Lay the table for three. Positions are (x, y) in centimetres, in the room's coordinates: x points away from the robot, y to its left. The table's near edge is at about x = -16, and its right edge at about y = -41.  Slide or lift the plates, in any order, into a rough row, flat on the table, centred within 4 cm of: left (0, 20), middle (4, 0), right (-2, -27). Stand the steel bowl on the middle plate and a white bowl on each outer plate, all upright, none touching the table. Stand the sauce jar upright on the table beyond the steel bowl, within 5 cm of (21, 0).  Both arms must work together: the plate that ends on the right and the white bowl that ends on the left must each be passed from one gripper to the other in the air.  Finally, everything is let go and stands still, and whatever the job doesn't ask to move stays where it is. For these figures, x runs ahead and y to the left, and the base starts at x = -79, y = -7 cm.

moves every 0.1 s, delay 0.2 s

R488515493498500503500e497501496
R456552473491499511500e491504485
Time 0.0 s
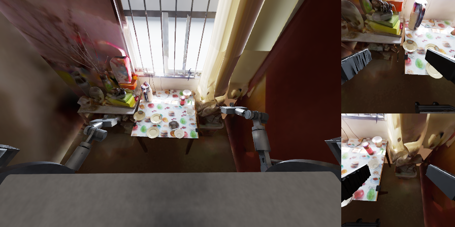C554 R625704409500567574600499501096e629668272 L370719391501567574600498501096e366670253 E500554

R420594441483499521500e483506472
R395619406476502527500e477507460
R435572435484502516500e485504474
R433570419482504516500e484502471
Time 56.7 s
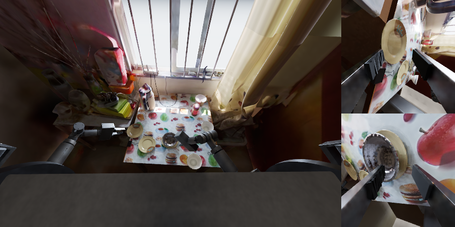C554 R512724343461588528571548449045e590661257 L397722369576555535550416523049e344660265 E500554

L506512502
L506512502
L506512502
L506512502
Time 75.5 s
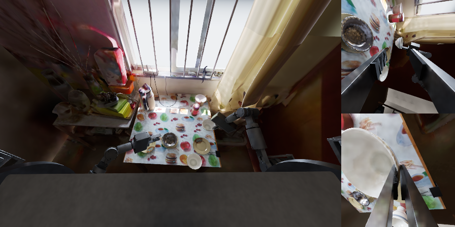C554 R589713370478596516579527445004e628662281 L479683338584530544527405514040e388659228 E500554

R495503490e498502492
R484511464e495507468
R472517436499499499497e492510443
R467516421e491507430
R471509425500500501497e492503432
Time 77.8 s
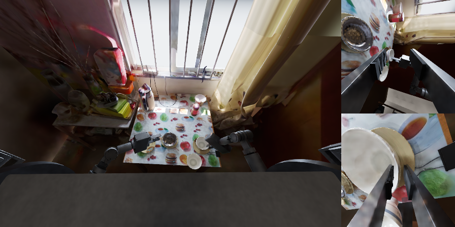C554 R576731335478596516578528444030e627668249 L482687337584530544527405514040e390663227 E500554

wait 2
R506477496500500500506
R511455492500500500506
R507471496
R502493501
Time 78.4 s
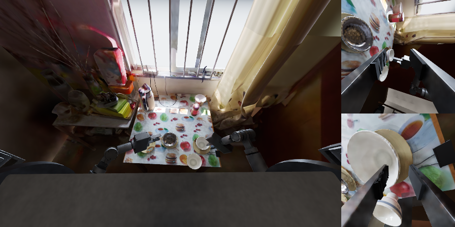C554 R579721333478596516578527444035e627668249 L482687337584530544527405514040e390663227 E500554

hold
hold
R492500494500494500500e501500501
R474500477500479500500e503500502
R459500458500464499500e505501503
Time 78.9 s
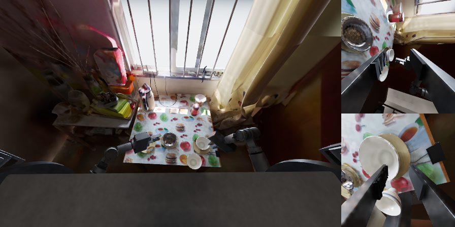C554 R578720332477596516580528447035e628668249 L482687337584530544527405514040e390663227 E500554

R457500447500458499500e506501504
R465500448500461500500e507501504
R479500464500474501500e505500502
R493500486500490500500e502500501
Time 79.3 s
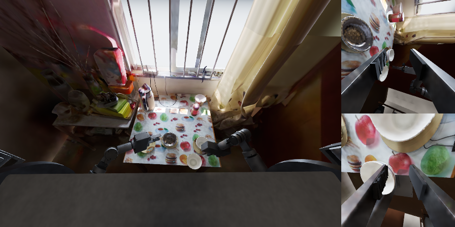C554 R561720311473596501596527499035e630669250 L482687337584530544527405514040e390663227 E500554

R499500497
hold
hold
hold
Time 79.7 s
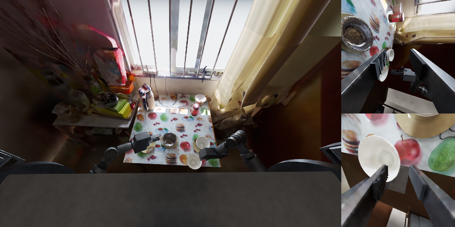C554 R559720307473596498596527507035e631669250 L482687337584530544527405514040e390663227 E500554

R497512500e499500498
R491533500e497500495
R490537498e497500494
R496518497e498500497
R500503498
hold
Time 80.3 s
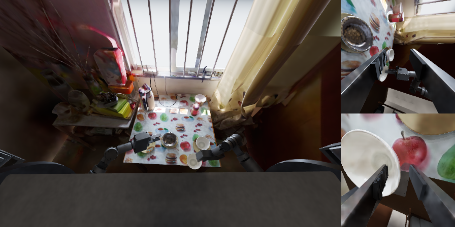C554 R556731307473596498596527507035e630669249 L482687337584530544527405514040e390663227 E500554

hold
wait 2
R500500500500500500464
R500500500500500500464
R500500500500500500488
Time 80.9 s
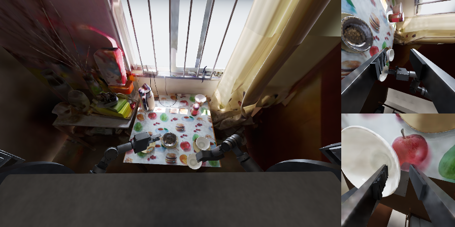C554 R556731307473596498596527507012e630669249 L482687337584530544527405514040e390663227 E500554

hold
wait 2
R499495500
R499490500
R500478501
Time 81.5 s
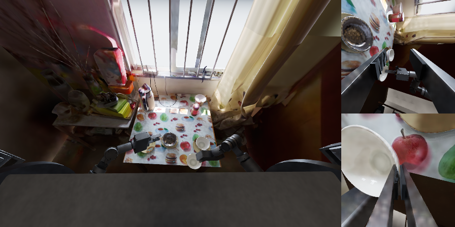C554 R556730307473596498596527507003e630669249 L482687337584530544527405514040e390663227 E500554

R500468501
R489465507
R478465512
R484480509
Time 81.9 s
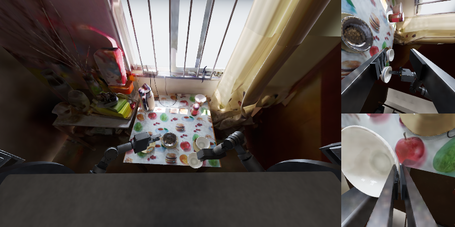C554 R555719308473596498596527507003e627669252 L482687337584530544527405514040e390663227 E500554

R494494504
hold
hold
hold
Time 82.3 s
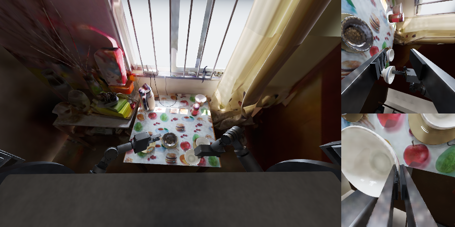C554 R551714310473596498596527507003e622669256 L482687337584530544527405514040e390663228 E500554

L500501500501501501500e499501502
L502505500503502505500e500501504
L503510501506504510500e502502507
L503513502508506514500e503502509
L501515505511506518500e503502511
L499516508513507520500e503502512
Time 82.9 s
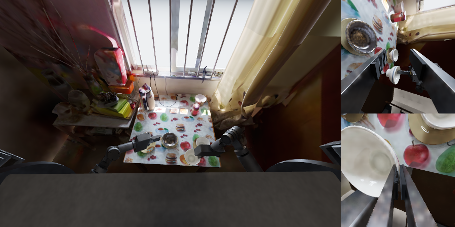C554 R551714310473596498596527507003e622669256 L483691338582539542541409505040e391663230 E500554

L497515510514507522500e504503514
L494511514515506523500e504502515
L492508517515506523500e504502515
L490503520515505522500e505502515
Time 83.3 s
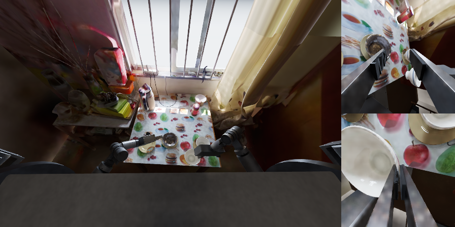C554 R551714310473596498596527507003e622669256 L481698342570555545568429482040e392664236 E500554

L488499521515504520500e504501513
L489496519514503518500e503501512
L491494516511502515500e503501510
L493493513508502511500e503500508
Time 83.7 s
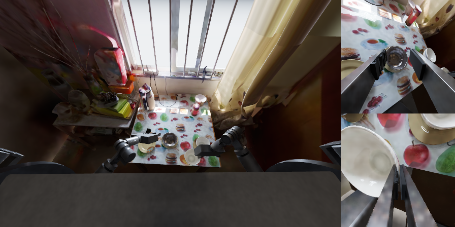C554 R551714310473596498596527507003e622669256 L476698351554564554584459464040e394665241 E500554

L496495508505501507500e502500505
L499498503502500503500e501500502
hold
hold
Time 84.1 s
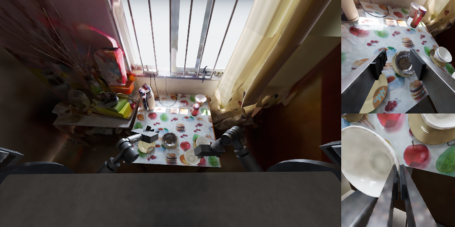C554 R551714310473596498596527507003e622669256 L473696354548565559587472460040e394665243 E500554

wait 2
R496501503500502500498e496500501
R485503512499507500498e485500506
R470504522498513500498e470499512
R457503530499518500498e458496516
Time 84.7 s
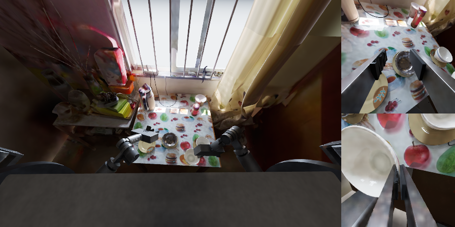C554 R548715312473596499596527502003e618669258 L474696354548565559587472460040e395665243 E500554

R447502534499521501498e449492519
R439498534499521501498e444488521
R436494531499521500498e441483522
R436489527500519500498e443479520
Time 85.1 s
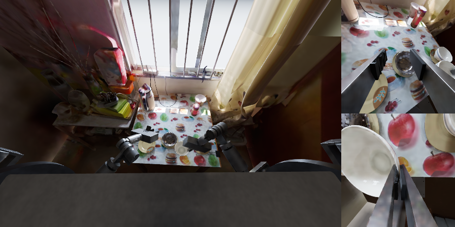C554 R527716326474596505592527472003e599666265 L474696354548565559587472460040e395665243 E500554

R440486522501516500498e449478517
R448485516502512500498e458479513
R460486510502508500498e469482509
R476491505502505500497e482489505
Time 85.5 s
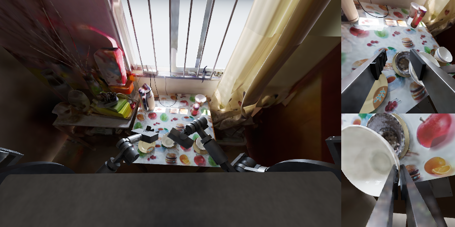C554 R503712336477596513582526450004e579658272 L473696354548565559587472460040e395665243 E500554

R491496502e493496501
hold
hold
hold
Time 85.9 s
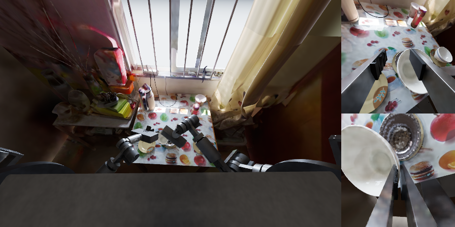C554 R497709338478596516580527447004e573655273 L473696354548565559587472460040e395665243 E500554

hold
L503514500e499500498
L510539497e500499495
L511544494e500499494
L505523495e500499496
L501505498
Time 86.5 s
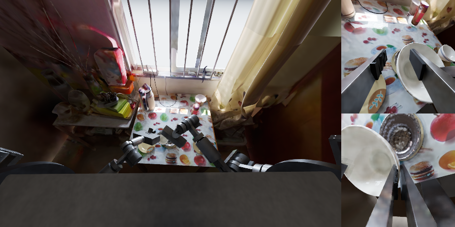C554 R497709338478596516580527447004e573655273 L477708353548565559587472460040e395665242 E500554

hold
hold
hold
L499500500500500500460
L499500500500500500460
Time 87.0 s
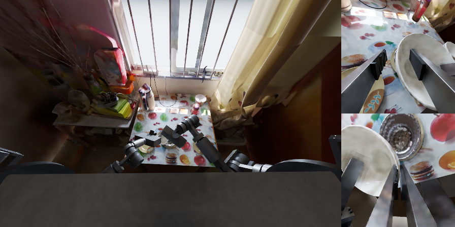C554 R497709338478596516580527447004e573655273 L477709353548565559587472460040e395665242 E500554

L500500500500500500485
L500500500500500500493
L500500500500500500492
L500500500500500500492
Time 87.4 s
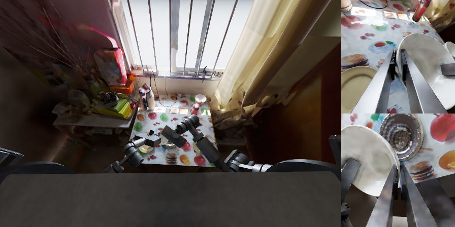C554 R497709338478596516580527447004e573655273 L477710353548565559587472460008e395665242 E500554

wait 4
R500500500500500500527
R500500500500500500527
R500500500500500500514
hold
hold
hold
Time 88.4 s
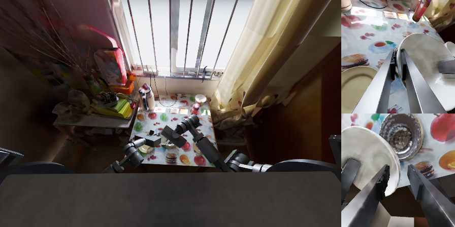C554 R497709338477596516580527447030e573655273 L477710353548565559587472460007e395665242 E500554

R504483497
R508466495
R509461495500500500540
R509461494500500500540e504500512
R504478497500500501540e505501512
R502495502501500500526
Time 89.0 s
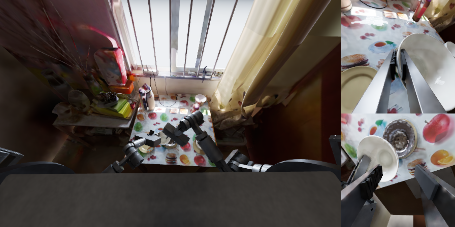C554 R500694335477596515580527447070e572654274 L477710353548565559587472460007e395665242 E500554

R501500500500500500508
hold
hold
hold
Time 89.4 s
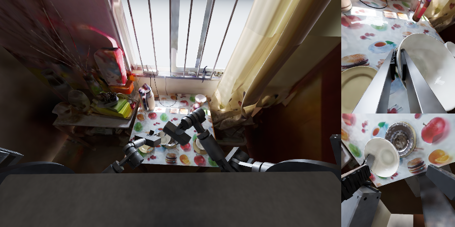C554 R501692335477596515580528447095e573654276 L477710353548565559587472460007e393665238 E500554

hold
L478507500500496499493e492499489
L426523498499486498493e478496462
L384533491499479500493e469490444
L399526487500483502493e474489453
L455512492500493501493e488494479
L492503498
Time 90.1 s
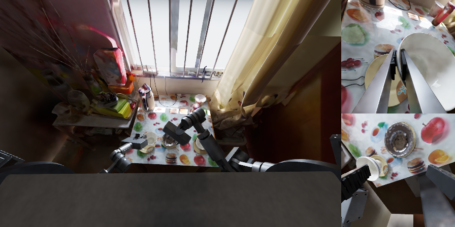C554 R501692335477596515580528447095e573655276 L440719351533565568594471482007e386663226 E500554

hold
hold
hold
L501505501
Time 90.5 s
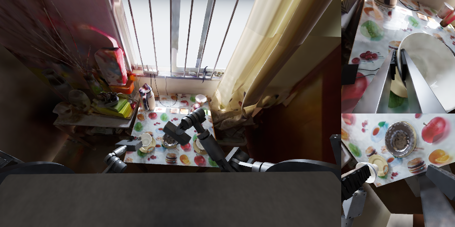C554 R501692335477596515580528447095e573655276 L438720350533565569594471482007e384662223 E500554

L502511502
L503513503
L503513503
L503513503e497503508
L502510502e495503507
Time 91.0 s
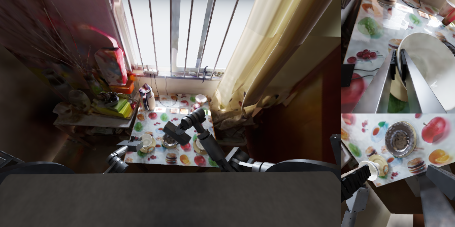C554 R501692335477596515580528447095e573655276 L439725351533565569594471482007e385662224 E500554

L501506501
L501504501
L500502501500500500523
L500500500500500500523
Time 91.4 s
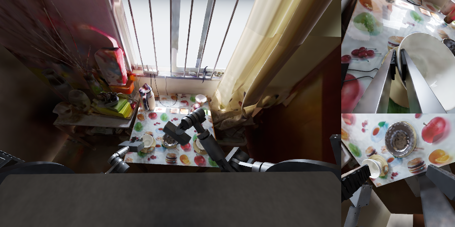C554 R501692335477596515580528447095e573655276 L440729352533565569594471482007e384663226 E500554

L500499500500500500512
hold
hold
hold
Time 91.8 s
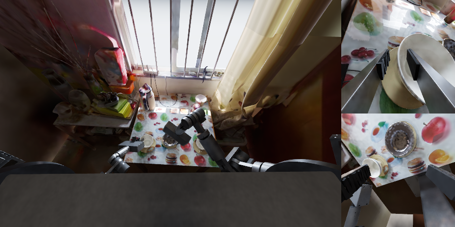C554 R501692335477596515580528447095e573655276 L440729352533565569594471482029e384663226 E500554

L496487500500500500510
L492474501500500500510
L491469501
L491469502
L491470492500500500540
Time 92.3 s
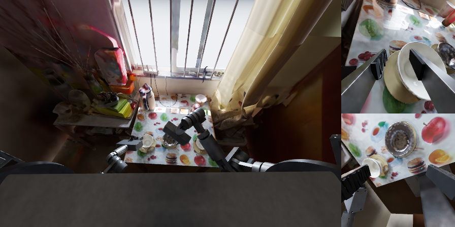C554 R501692335477596515580528447095e573655276 L437720352533565569594471483039e381663225 E500554

L491471482500500500540
L491472478500500500532
L490472478500500500517e486492482
L494484487500500500505e490496491
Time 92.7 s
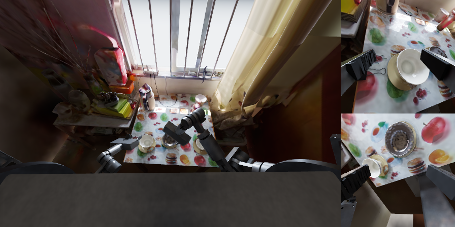C554 R501692335477596515580528447095e573655276 L433707346532565569594471483090e376661221 E500554

L499496497
hold
hold
R500502504501499500500e501500501
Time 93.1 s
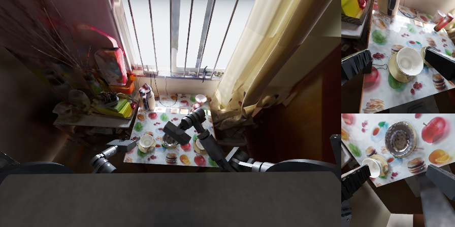C554 R501692335477596515580528447095e574655276 L432703343532565569594471483095e374660217 E500554

R503506513504498500500e507503504
R508512525507496500500e514506507
R514518537511493499500e521509510
R519521547514491498500e528510513
R525523555516490498500e533511515
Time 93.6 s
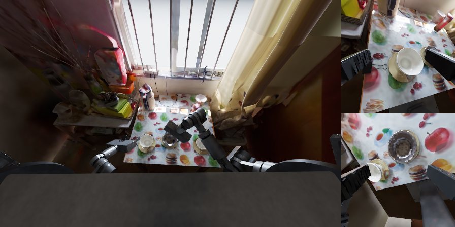C554 R503697345476594524583533456095e580657279 L432703343532565569594471483095e374660217 E500554

R531523560518489497500e538511515
R537522562520488495500e543510515
R542519564521487493500e546509515
R548516563521487492500e547507515
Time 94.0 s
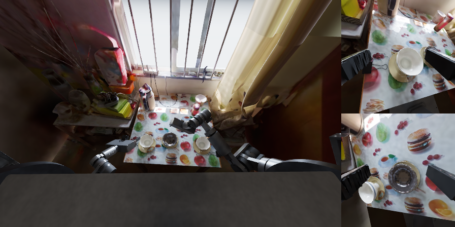C554 R515706371473585545590538481095e595661285 L432703343532565569594471483095e374660217 E500554

R552512560521488491500e549505513
R554507556521489490500e549502511
R554503551521489490500e547500510
R554500545519490489500e544498508
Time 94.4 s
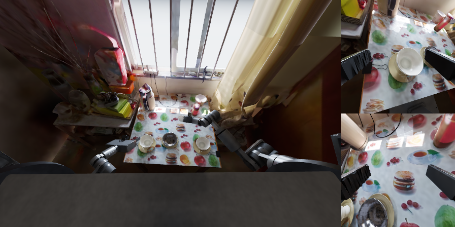C554 R536710397472570566596527511095e615663290 L432703343532565569594471483095e374660217 E500554

R552498538516492489500e539497506
R545495531515493491500e534496505
R538494524512495492500e529496503
R528496516508496494500e520496502
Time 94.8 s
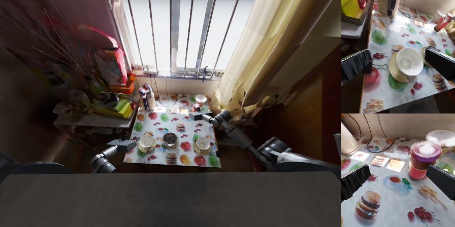C554 R556709414472555579595508529095e631663293 L432703343532565569594471483095e374660217 E500554

R516497509505498497500e512498501
R507499503e504499500
hold
hold
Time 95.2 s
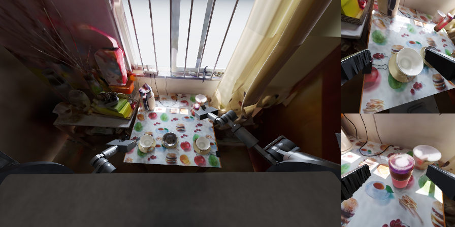C554 R564708418472550582595500532095e637662294 L432703343532565569594471483095e374660217 E500554

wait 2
R498505504e498499504
R495518511e491497511
R493529518e484495518
R494532522e481493522
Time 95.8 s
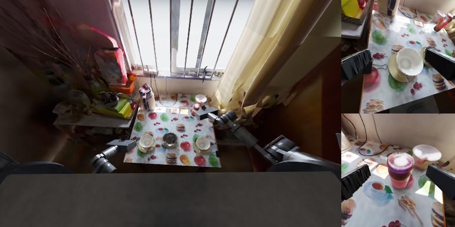C554 R563711421472550582595500532095e636661296 L432703343532565569594471483095e374660217 E500554

R497527521e482492521
R499517514e488494514
R500506505e495498505
hold
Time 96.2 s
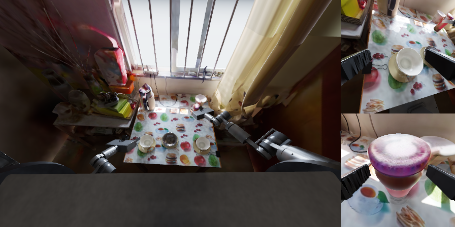C554 R562723428472550582595500532095e630659303 L432703343532565569594471483095e374660217 E500554

hold
hold
hold
R499500500500500500460
R499500500500500500460
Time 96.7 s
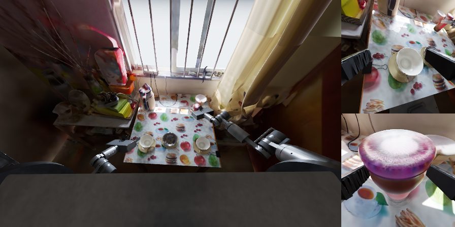C554 R562723429472550582595500532095e629658304 L432703343532565569594471483095e374660217 E500554

R500500500500500500460
R501500500500500500460
R500500500500500500460
R500500500500500500460
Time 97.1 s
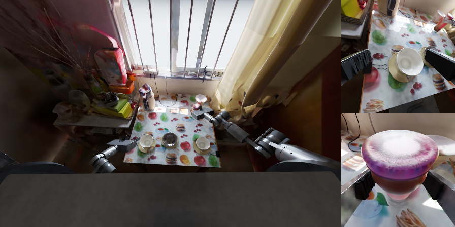C554 R562723429472550582595500532063e629658304 L432703343532565569594471483095e374660217 E500554

R500495500
R500490500
R500478501
R500468501
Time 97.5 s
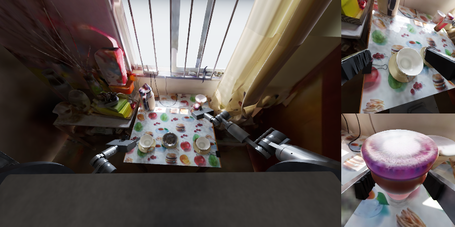C554 R562721428472550582595500532063e630658303 L432703343532565569594471483095e374660217 E500554

R501479501
R501494500
hold
hold
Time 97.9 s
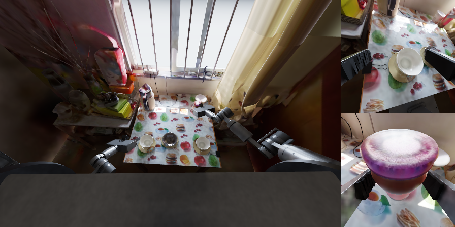C554 R562713428472550582595500532063e632658303 L432703343532565569594471483095e374660217 E500554

hold
R481503493500498500490e490501500
R432508474499492500490e464505495
R381509451499486500490e436506488
R358503434500484500490e424503482
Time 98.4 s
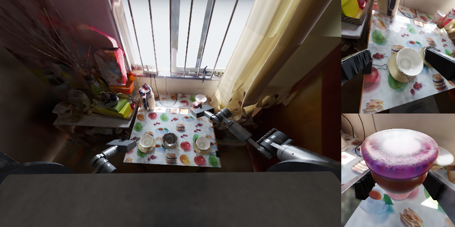C554 R550715424468550580593499537063e624659301 L432703343533565569594471482095e374660217 E500554

R368494432500485501490e430499480
R411491451500489502490e453497485
R464495479500496501490e481498493
R494499496
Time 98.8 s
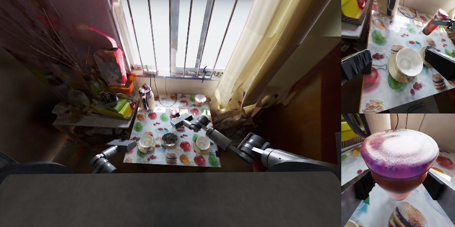C554 R499714399452550572583500556063e602660296 L431703343532565569594471483095e374660217 E500554

hold
hold
hold
R500505500
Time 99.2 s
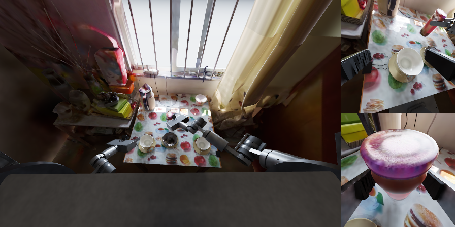C554 R498714398452550572583500556063e598659295 L432703343532565569594471483095e374660217 E500554

R500511500
R499514500
R499514500
R500514500
R500510500
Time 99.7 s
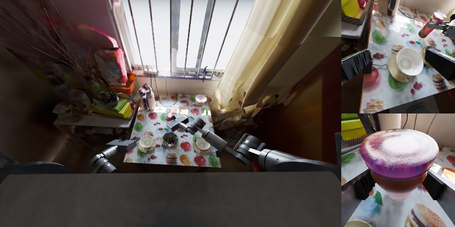C554 R498720398452550572583500556063e597659295 L432703343532565569594471483095e374660217 E500554

R499505500
R499503500
R500501500500500500534
R500500500500500500534
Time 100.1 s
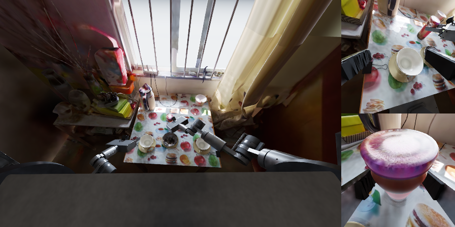C554 R498723398452550572583500556063e595659295 L432703343532565569594471483095e374660217 E500554

R500500500500500500525
hold
hold
hold
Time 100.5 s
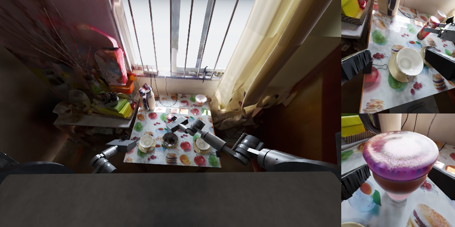C554 R498723398452550572583500556096e597660293 L432703343532565569594471483095e374660217 E500554

R507485489
R515470479
R519467475
R518466475
R516469477
R515472480
